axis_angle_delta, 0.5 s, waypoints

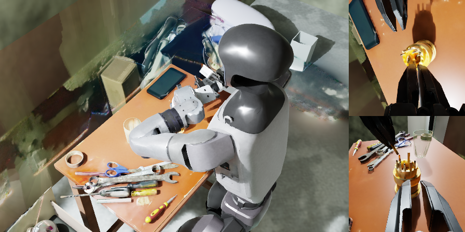R 247 -138 72, 25 95 -21, 97 -25 -2, 12. L 228 -69 105, 33 -36 -87, -80 38 -46, 3. Camera -278 606 1049, 41 -52 -75, -79 -61 -1

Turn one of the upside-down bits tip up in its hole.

right position: 0.0 0.0 0.0; rotation: 0.67 -0.53 -0.52 0.1; gripper: 1.2
left position: 0.0 0.1 -1.3; rotation: 0.76 -0.10 0.65 0.4; gripper: 0.0
